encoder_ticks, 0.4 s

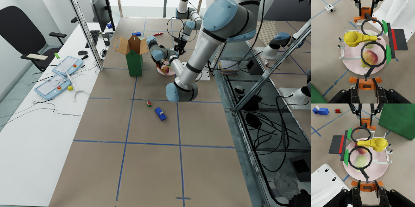R joints -1 -74 125 -81 71 47, 197 -84 123, 30 26 -92, 65 -76 0, 39. L joints -34 -128 -97 -92 -129 69, 376 73 122, -23 -20 -95, -66 75 1, 39. Camera 388 1115 996, 1 -56 -83, -100 -3 1
2033,1210,3473,1123,2852,2586,39,1663,589,940,1007,581,2834,39

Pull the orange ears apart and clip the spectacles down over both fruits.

2031,1202,3444,1157,2852,2588,0,1670,597,969,960,584,2826,0
